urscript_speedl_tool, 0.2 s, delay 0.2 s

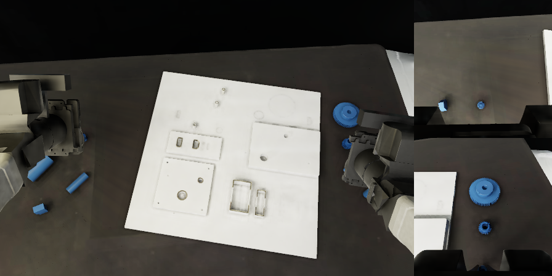R 308 702 262, 10 73 67, 99 0 -16, 9. L -268 668 304, 3 78 63, 100 -2 -2, 34. Camera 735, 1 91 42, 100 -1 0

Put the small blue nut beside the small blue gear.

speedl(in_tool([0.002, -0.001, 0.000, 0.00, 0.00, 0.00]), a=5) # right
rq_move(249) # right
speedl(in_tool([-0.019, 0.000, 0.025, -0.01, -0.02, 0.00]), a=5) # left
rq_move(140) # left
